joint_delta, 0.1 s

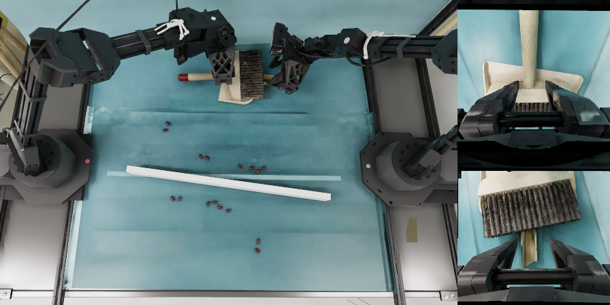R joints -47 15 31 54 25 -85, 275 -127 35, 10 55 -83, 99 -16 2, 53. L joints 32 39 -22 -3 67 -149, 280 7 35, 0 -9 -100, 100 4 0, 43. Camera -162 14 795, 25 -2 -97, 1 -100 3

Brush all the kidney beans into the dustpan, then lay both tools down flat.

R502515509516500481499 L495517490500505497499
